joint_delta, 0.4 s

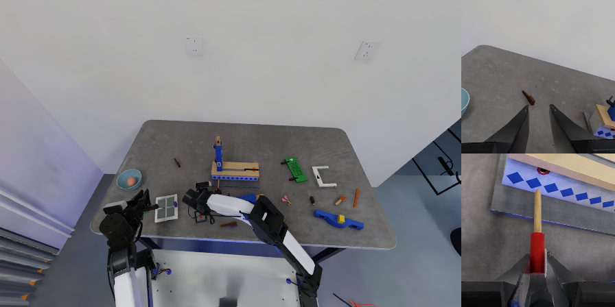R joints 64 134 104 -47 47 48, 331 73 48, 69 -21 -69, 4 -94 33, 12. L joints 25 9 21 -21 23 -13, 222 331 235, 98 4 -19, 9 -95 28, 19. Camera -105 -5 890, 64 3 -77, 5 -100 1

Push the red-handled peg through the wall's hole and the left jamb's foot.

R488509513500518492488 L515496501501504497501
